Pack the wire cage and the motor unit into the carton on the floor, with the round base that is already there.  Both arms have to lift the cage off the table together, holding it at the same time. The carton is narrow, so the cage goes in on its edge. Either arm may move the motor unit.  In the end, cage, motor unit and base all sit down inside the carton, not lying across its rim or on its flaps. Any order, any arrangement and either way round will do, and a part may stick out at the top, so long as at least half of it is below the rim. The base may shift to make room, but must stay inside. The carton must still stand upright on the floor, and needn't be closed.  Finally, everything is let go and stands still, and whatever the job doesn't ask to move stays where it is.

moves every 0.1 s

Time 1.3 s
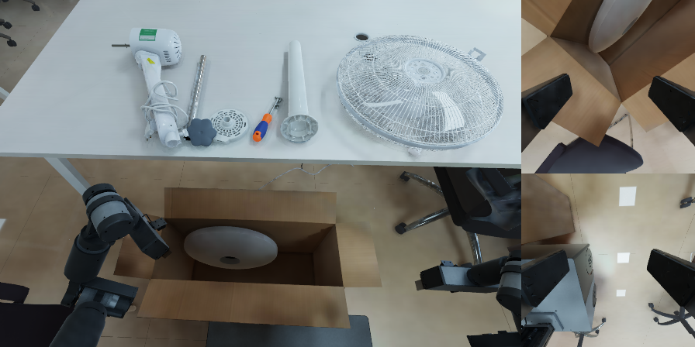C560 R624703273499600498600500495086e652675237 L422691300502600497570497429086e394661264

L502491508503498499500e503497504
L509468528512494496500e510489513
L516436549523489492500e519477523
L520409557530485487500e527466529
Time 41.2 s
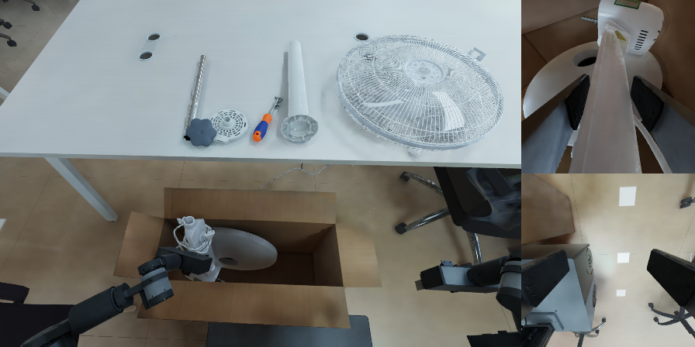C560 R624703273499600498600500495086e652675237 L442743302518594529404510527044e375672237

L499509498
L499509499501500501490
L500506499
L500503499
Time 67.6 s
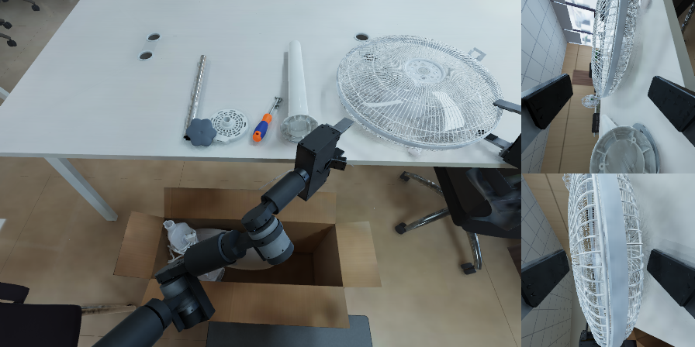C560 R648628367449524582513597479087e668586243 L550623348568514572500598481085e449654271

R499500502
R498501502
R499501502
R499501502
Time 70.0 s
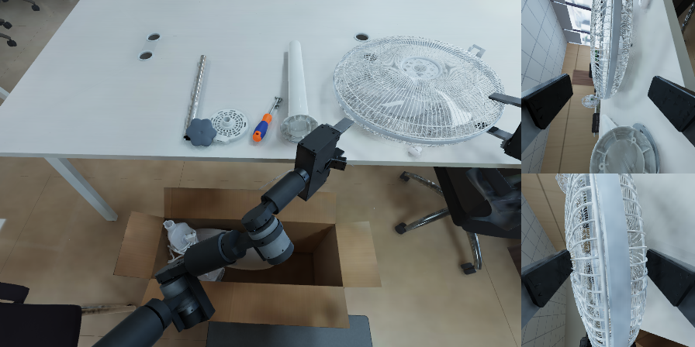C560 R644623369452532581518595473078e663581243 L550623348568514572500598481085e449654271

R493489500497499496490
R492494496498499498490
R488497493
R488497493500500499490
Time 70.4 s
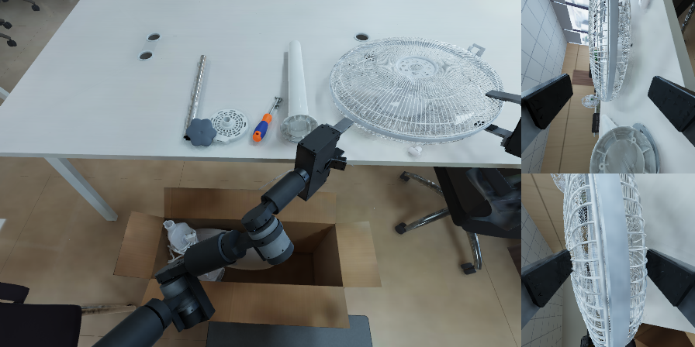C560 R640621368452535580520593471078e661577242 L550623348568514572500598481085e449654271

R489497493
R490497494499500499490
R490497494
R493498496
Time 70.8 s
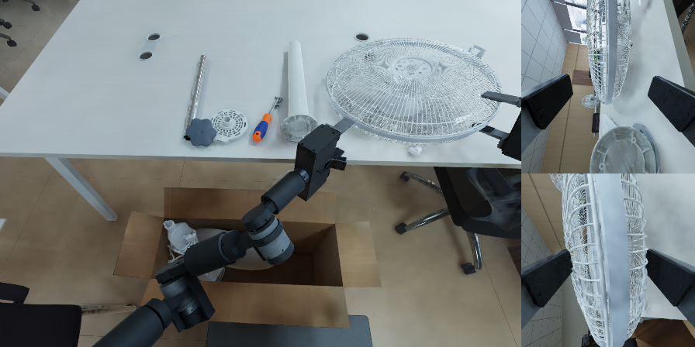C560 R636620365452537580520593469078e661574239 L550623348568514572500598481085e449654271

R494500496
R494500495
R494500495
R495500496
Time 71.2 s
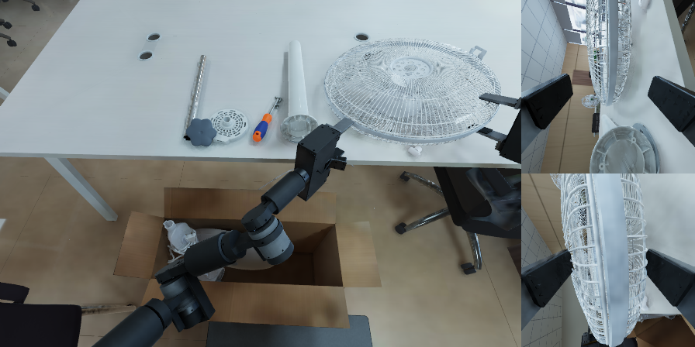C560 R634619364453537580520593469077e661573237 L550623348568514572500598481085e449654271

R495500496
R495500497
R495500497
R496500497
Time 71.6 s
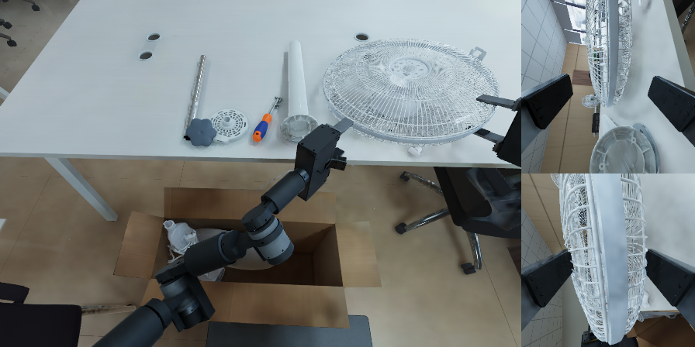C560 R632619362452536580520593469077e661572235 L550623348568514572500598481085e449654271

R497500497
R497500498
R497500498500499499490
R497501498
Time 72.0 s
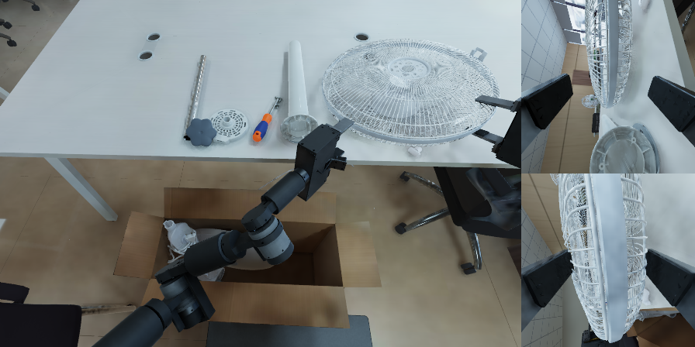C560 R630619362452537580519593469076e661572235 L550623348568514572500598481085e449654271

R497501498
R498501498
R498501498
R497501498
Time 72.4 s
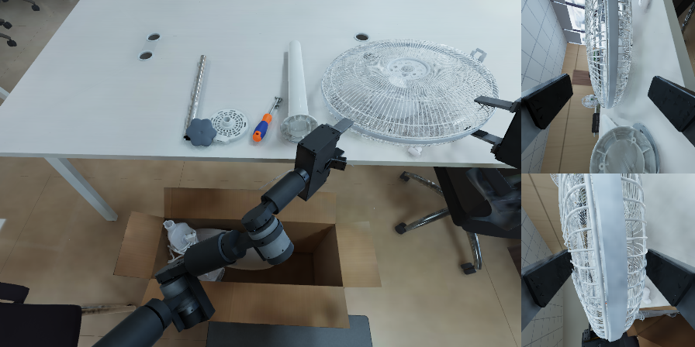C560 R630619361452537580519593469076e662572234 L550623348568514572500598481085e449654271

R497501498
R498500498
R498501499
R498501499
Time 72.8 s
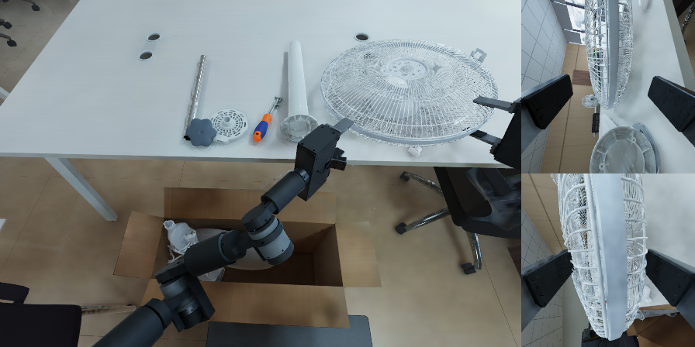C560 R629619360452537580519593469076e662571233 L550623348568514572500598481085e449654271

R498501498
R497501498
R498501498
R499501499
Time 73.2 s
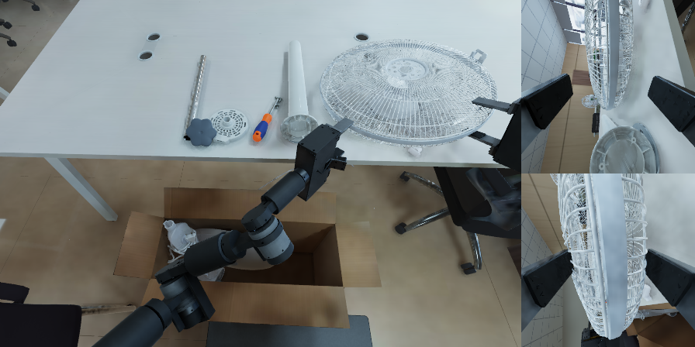C560 R628619360452537580519593469076e662571233 L550623348568514572500598481085e449654271

hold
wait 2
L504501504
L508502509
L509502510e496486508
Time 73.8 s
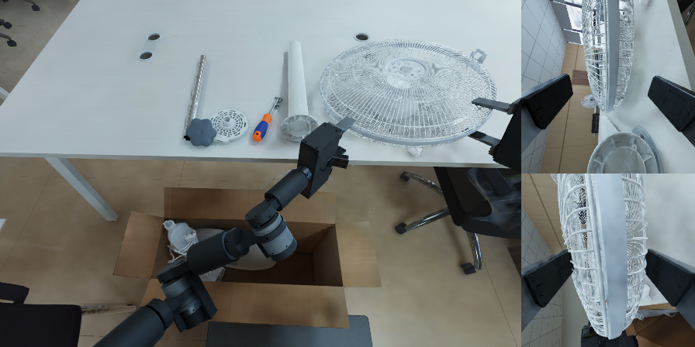C560 R628619360452537580520593469076e662571233 L552623350568514572501598481085e450653272

L509501510e495484509
L509501510
L509501510
L508501509
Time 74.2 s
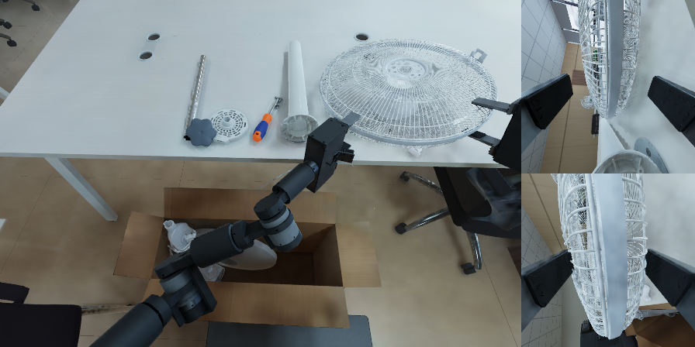C560 R628619360452537580520593470076e662571233 L556625355568514572500598481085e450648274

L506500507501500499500e498490505
L506500506e497489505
L506501506
L506501506
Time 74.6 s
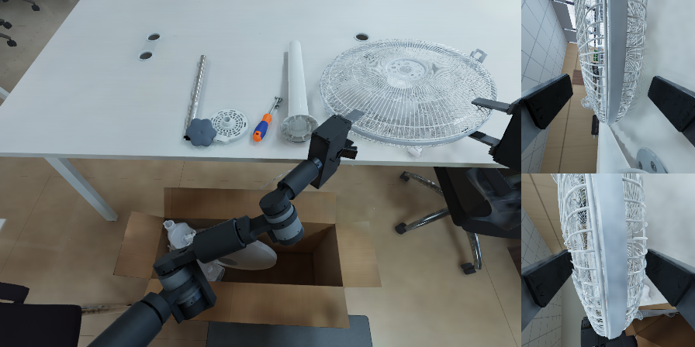C560 R628619360452537580521593470076e662571233 L559625357568513573501598482085e451644275

L506500506
L505500505
L504500504
L504500504
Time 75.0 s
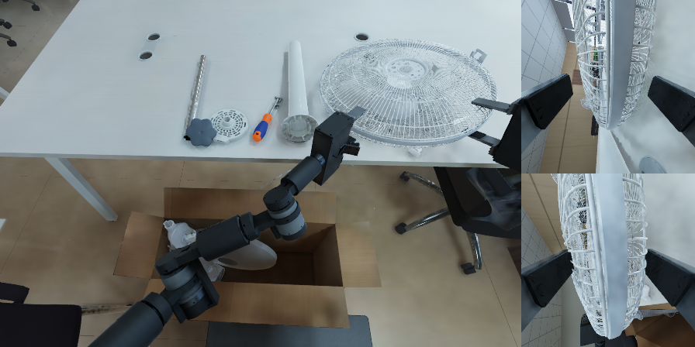C560 R628619360452537580521593470076e662571233 L560625360567513573501598482085e453642275

L504500504
L503500503
L503500503
L503500503
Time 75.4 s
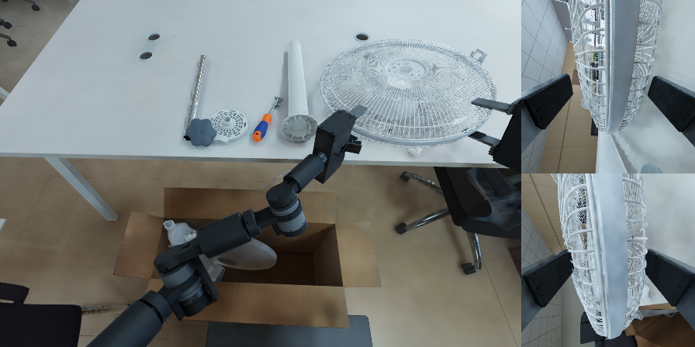C560 R628619360452537580521593470076e662571233 L562626362567513573501598482085e453639276

L502500502
L502500502
L502500502
L502499501
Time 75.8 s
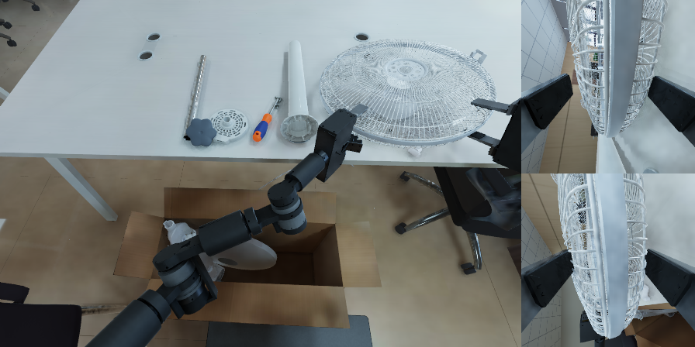C560 R628620360452537580521593469076e662571233 L562626362567513573501598482085e453637276

L502500501
L502500501
L502499502
L502499502
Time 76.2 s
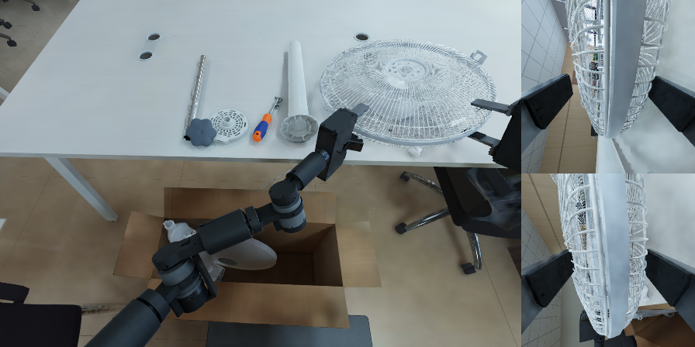C560 R628620360452537580521593469074e662571233 L563626363567513573501598482085e453635276

L502500501
L502500501
L502500501
L501499502
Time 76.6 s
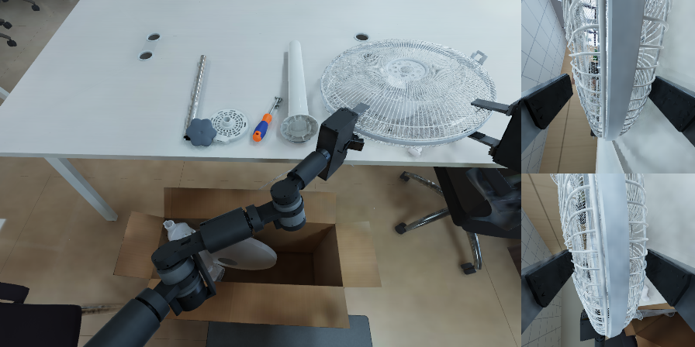C560 R628620360452537580521593469074e662571233 L564627364567513573501598482085e454634276

L501499502
hold
L501499500500500499460
L501500500500500499460
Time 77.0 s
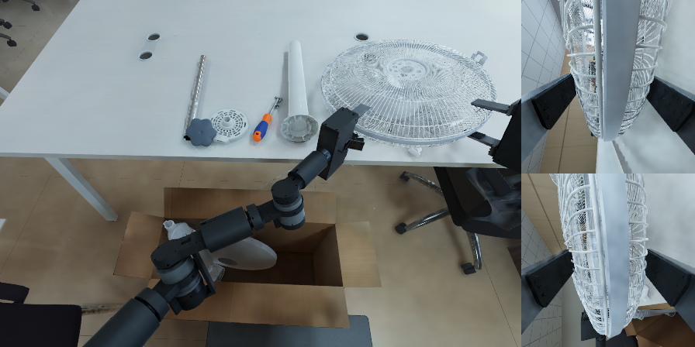C560 R628620360452537580520593469074e662571233 L564627364567513573501598482076e454633277

L501500499500500499460
L501499499500500500460
L500500500500500500460
L500499500500500499460
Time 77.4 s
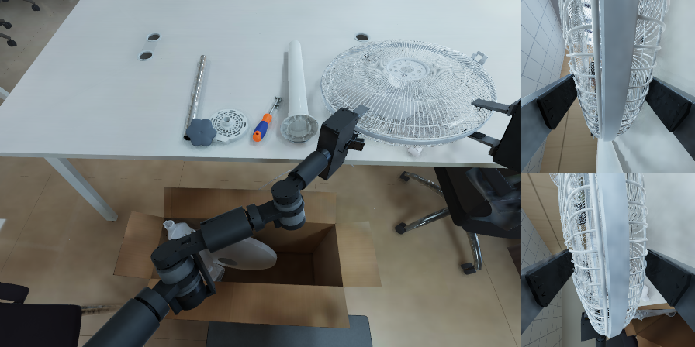C560 R628620360453537580520593469074e662571233 L564627364567513573501598482073e454633277

L501500500500500500460
hold
hold
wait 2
R499495496499500500490 L499496496
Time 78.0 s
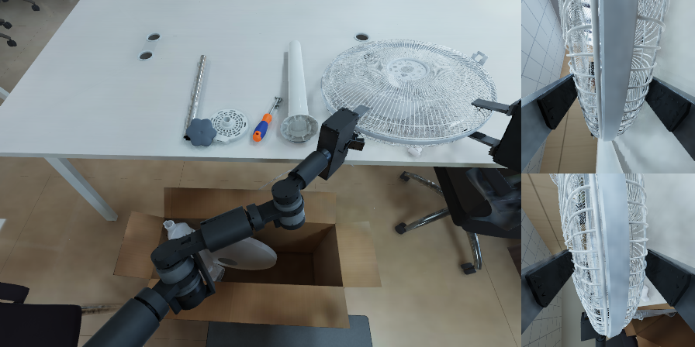C560 R628620359453537580520593468074e662571233 L564627364567513573501598482072e454632277

R499491492 L499491493500501499490
R499489490499501500490 L499491493
R499490490 L499490492500501500490e501509498
R498490490500502500490 L499489492e503511497
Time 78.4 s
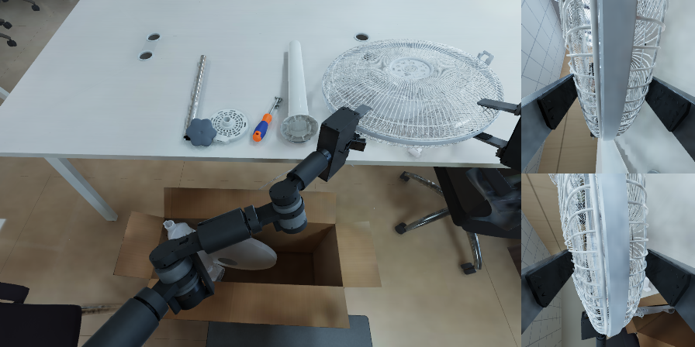C560 R628616355454539580520592467074e661568228 L563623361568513572502598481072e452634277

R499490491 L500491492499501500490
R499489491 L499490492
R499490491499501500490 L499491493500501499490
R499491491 L499492493e501506498
